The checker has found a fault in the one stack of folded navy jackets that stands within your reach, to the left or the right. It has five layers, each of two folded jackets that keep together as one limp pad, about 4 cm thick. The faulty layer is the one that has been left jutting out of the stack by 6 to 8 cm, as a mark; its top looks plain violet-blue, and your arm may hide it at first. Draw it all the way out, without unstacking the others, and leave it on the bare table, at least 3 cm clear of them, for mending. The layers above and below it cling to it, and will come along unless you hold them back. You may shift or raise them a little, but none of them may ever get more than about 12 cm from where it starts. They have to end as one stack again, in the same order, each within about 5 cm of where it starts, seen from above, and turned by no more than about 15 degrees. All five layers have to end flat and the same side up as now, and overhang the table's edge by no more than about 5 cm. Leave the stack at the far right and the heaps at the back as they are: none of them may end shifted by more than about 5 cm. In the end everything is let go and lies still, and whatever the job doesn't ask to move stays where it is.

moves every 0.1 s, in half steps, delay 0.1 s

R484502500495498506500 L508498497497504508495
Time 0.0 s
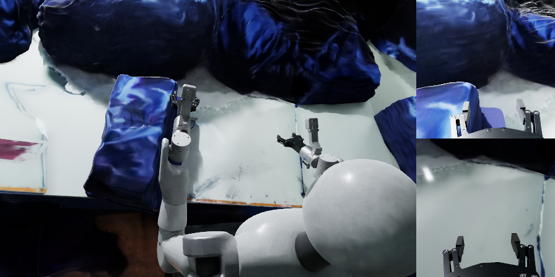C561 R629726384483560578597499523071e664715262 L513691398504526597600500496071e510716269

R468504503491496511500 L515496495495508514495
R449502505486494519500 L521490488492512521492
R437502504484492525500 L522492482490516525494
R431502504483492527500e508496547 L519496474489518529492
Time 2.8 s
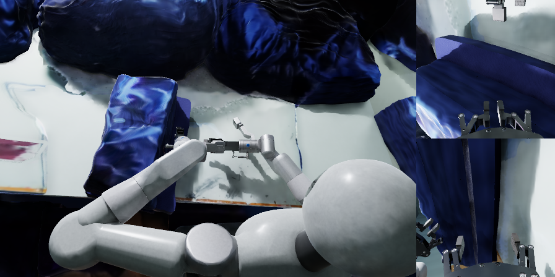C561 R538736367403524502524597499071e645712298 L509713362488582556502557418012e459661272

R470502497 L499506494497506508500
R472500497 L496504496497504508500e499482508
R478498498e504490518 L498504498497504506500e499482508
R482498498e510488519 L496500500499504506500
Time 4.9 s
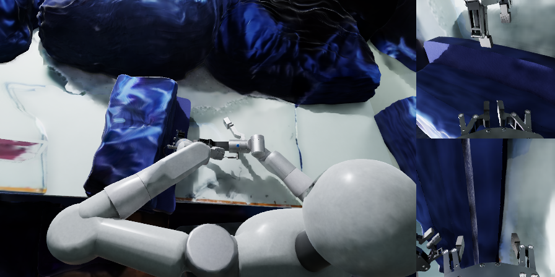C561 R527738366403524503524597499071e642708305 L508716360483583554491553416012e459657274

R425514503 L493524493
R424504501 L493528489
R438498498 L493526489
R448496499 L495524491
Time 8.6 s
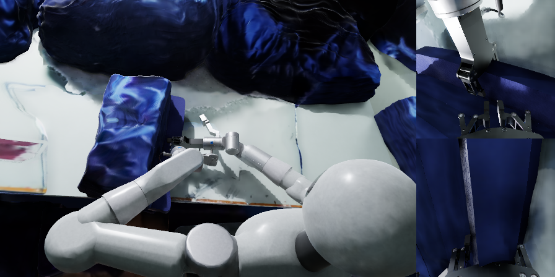C561 R501740368403524502524597500048e623699314 L505727358484583554491553416012e459660271

R574508499500502498460 L542516502
R564514508500504496460 L536512499
R567516510500504496460 L538504500
R577512509500502496460e569506496 L544500500
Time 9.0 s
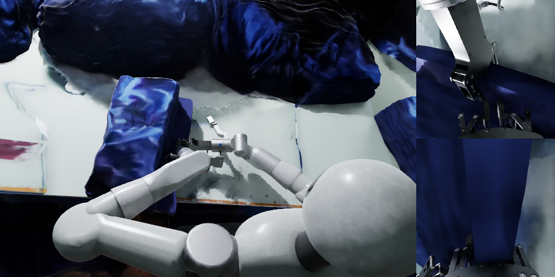C561 R510738365403522501522597500044e633702313 L512730358483583554491553416012e461663277

R592514509e579504493 L558500500
R569514511 L542498500
R568518508 L522496502
R578518507 L505496507
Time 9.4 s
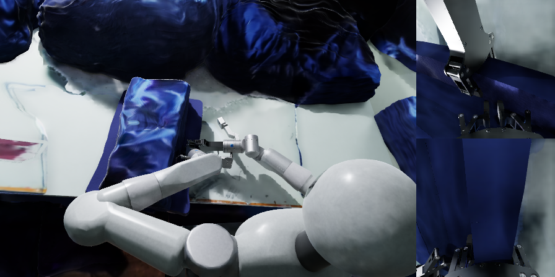C561 R522738365403522501522597500043e645703311 L520730358484583554491553416012e464665284

R592520509 L503498506
R571516511 L499498506
R573518511 L481496510
R581518510 L471496513
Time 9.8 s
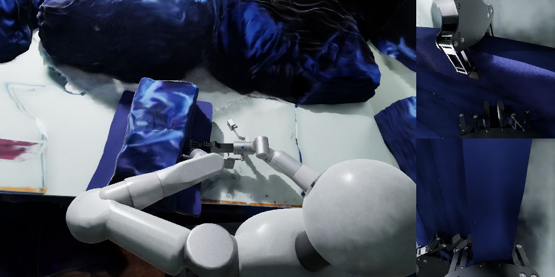C561 R534738365403522501522597500042e654703309 L522730358485583553490552415012e465665285

R594520509 L464494515
R571516511 L469498511
R569512519e534496485 L465500507
R568498523500502498490e531492489 L461500506
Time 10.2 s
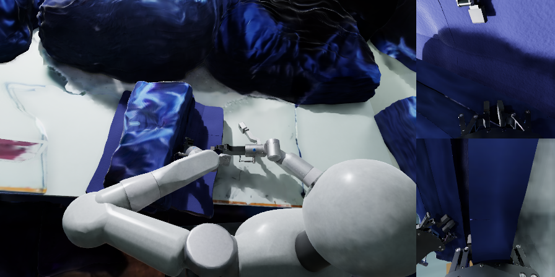C561 R549743365404526501526596500041e663702306 L517730361484583554490553416012e464664282

R574490525 L459498504
R556492523 L466498503
R556496527500504498490 L484498502
R565494534 L508498501
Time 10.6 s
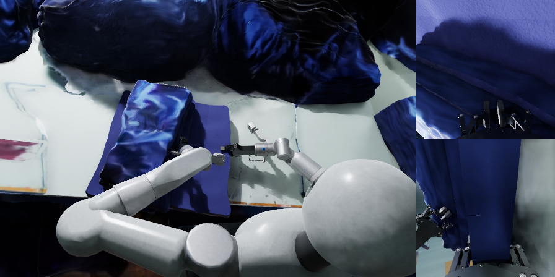C561 R560744366404528500528596499040e668701305 L513730361485583554490553416012e462663279

R578494542502504496490 L524498498
R557494536 L520498500
R551494533 L536502497
R551496531500504498490e523472516 L547508496
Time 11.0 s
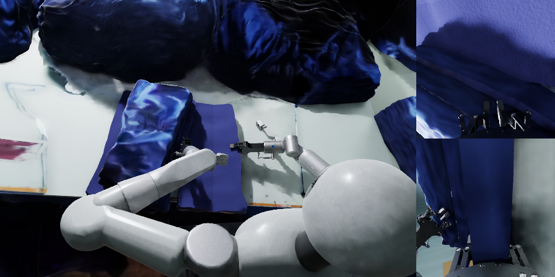C561 R571744371404529501529596499040e672698306 L516730361483583554491553416012e464665282

R553498533e524468518 L553510495
R541496530502504496490 L534506497
R530496523 L518512498
R521496516 L508520499
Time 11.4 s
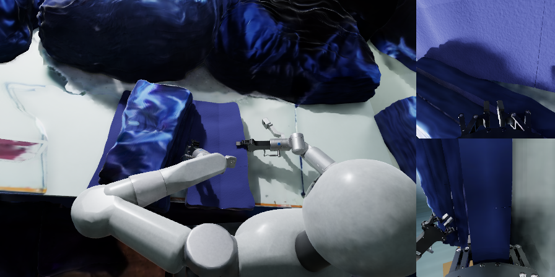C561 R578744374405531502531595499040e675694308 L524732360484583554491553416012e467667288

R519498512 L506522499
R517498512e509482511 L504520498
R515498511e511480513 L504516498
R517496514 L502514498
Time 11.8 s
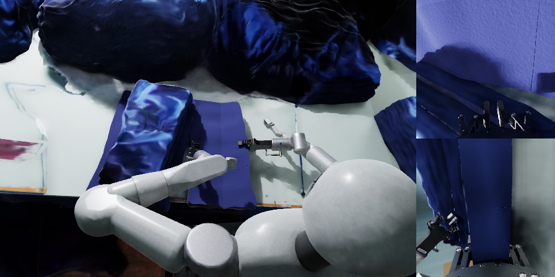C561 R580744375405530502530595498040e676692309 L526736360484583554491553416012e468669289

R517496514 L504514498
R517498512 L504514498
R513498511 L502510498
R509498509 L500504500
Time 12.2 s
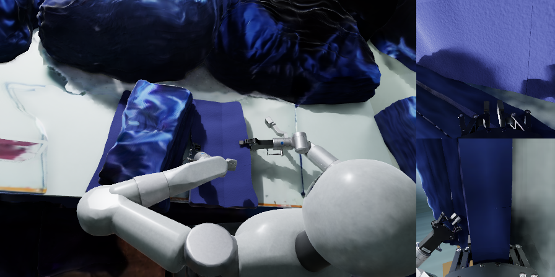C561 R581744376405531502531595499040e677691310 L527739360484583554491553416012e469671289

R507498509e505488507
R507498509e505488507
R507496509
R507496507
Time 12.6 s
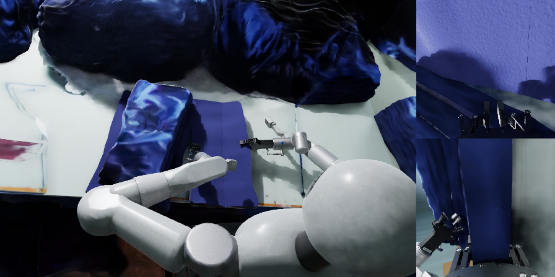C561 R581744376405531502531595499040e677690310 L527739360484583554491553416012e469671289

R505498507
R504498504
hold
hold
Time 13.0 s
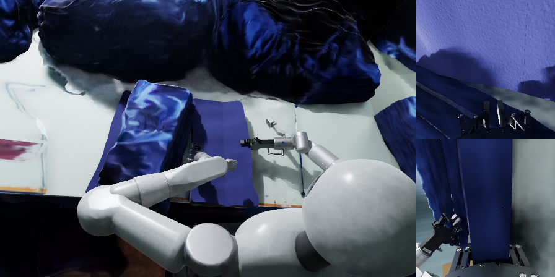C561 R582744376405531502531595499040e678689310 L527739360484583554491553416012e469671289

hold
R512498501 L502504524
R526498500 L505508549
R530500501 L508506565
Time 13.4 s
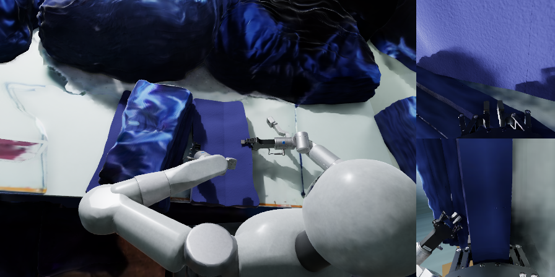C561 R584744377405531503531595499040e678689310 L527740363483583554491553416012e470672291

R526500500 L507504571
R520498498 L507502571
R512498499500498500519e507484507 L497502572
R504500498500498500519e505484511 L489502573
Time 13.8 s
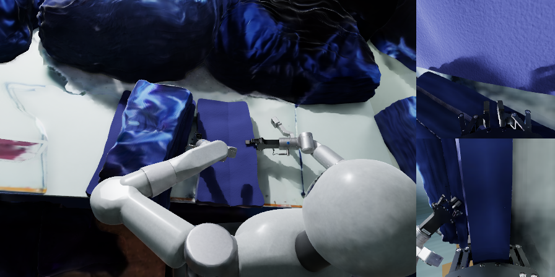C561 R589744377405531503531595499040e680688310 L528742376483583553491553415012e475674296

R500498500500498500516 L489498549
R516498496 L479496528
R533500491 L466498523
R556500485 L452496518
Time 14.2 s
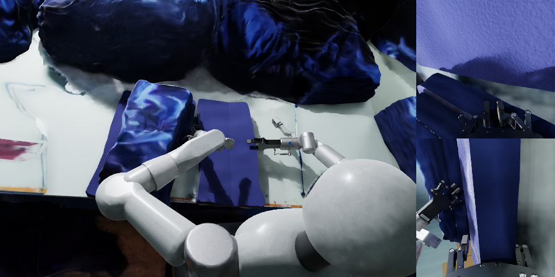C561 R591743377405530502530595499057e681685310 L525742385484583554490553416012e477674299

R568500480 L451494511
R558502483 L449496507
R554492485499508494513 L447496505
R552482483499512492513e554458463 L447498505
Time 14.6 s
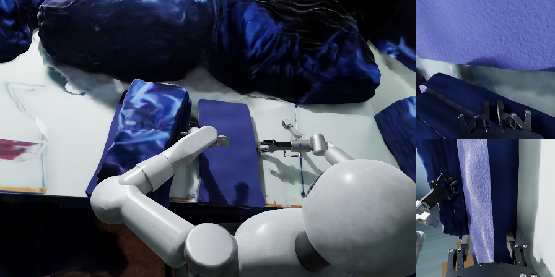C561 R602742375405531504531595499059e687682307 L521741386486583554489553416012e475673296

R554482483499512492509e552456465 L447498505
R538480485499510492500 L457500504
R523474492499508494500 L466500503
R515478491498506496500 L470500501
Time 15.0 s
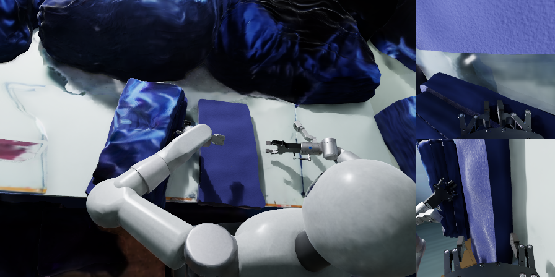C561 R611737373407535512535594496069e696675300 L516740387486583554490553416012e473672294

R513482493500506496500 L470500501
R509486493500504496500 L470500501
R509490493498504496500 L472500501
R507490495 L472500501
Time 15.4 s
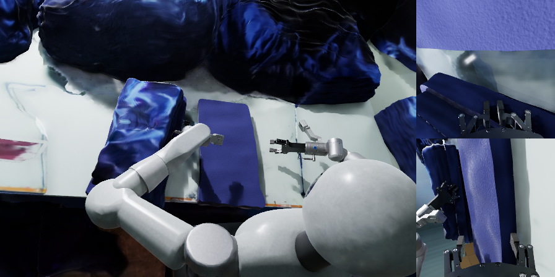C561 R613733372408537516537593494069e700671297 L515740387486583554490553416012e472672294

R507490495498504498500 L472502501
R505490494 L472502501
R505492494500502498500 L472500501
R502498496 L474500502
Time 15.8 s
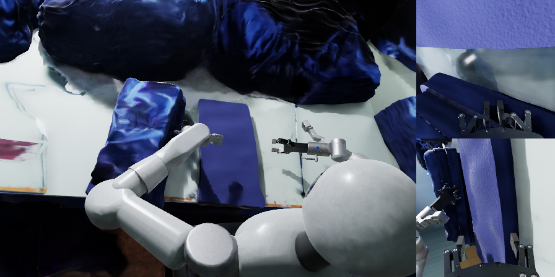C561 R614731372409538518537592492069e702669295 L514740387486583554490553416012e472672293

L476502502
R498504496 L476502502
R498504496 L476500502
R500504498 L478500500
L478500500
L478500500
L478500500
L478500500
L478500500
L478500500
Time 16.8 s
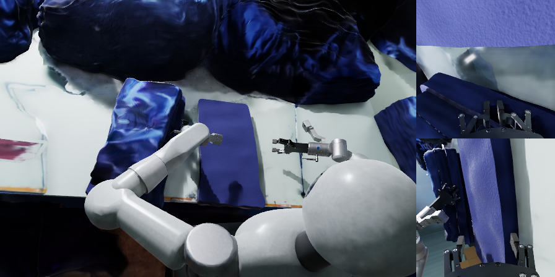C561 R614731372410539518538592492069e702668294 L514740387486583554490553416012e472672294

L478500500
L478500500
L502498498
L525494494
L539470492500500502509
L547444492500504500509
L535416495502502500535
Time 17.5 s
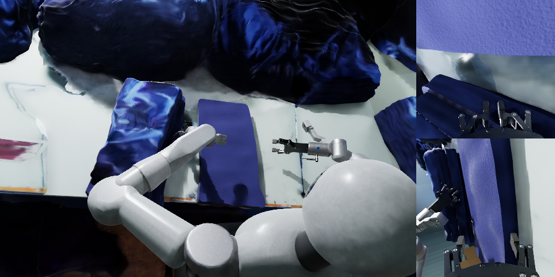C561 R614731372410539518538592492069e702668294 L518737386483583553491552415016e474671296

L529402495502500500531
L518400498502500500540
L512404499502502500526
L506442501502502500516e495454508
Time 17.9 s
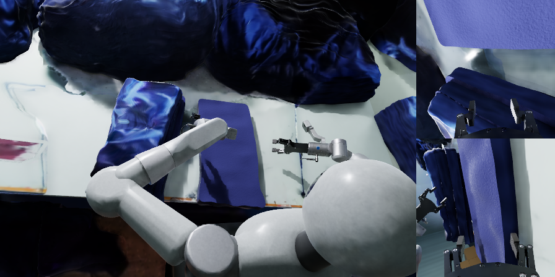C561 R614731372410539518538592492069e702668294 L523720384483583553491552415060e474663300

L502476502502500500505e498472504
L496496500
hold
hold
